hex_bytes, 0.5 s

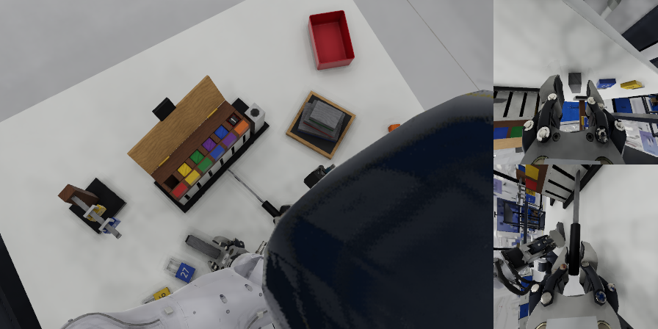R 71 973 68, -92 37 10, 38 84 38, 18. L -63 998 -5, -42 88 21, -46 0 -89, 40. Camera 1023, 0 98 19, 100 0 0

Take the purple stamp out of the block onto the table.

800800800800800800FFF7AD7FC76F8027FE803A0D
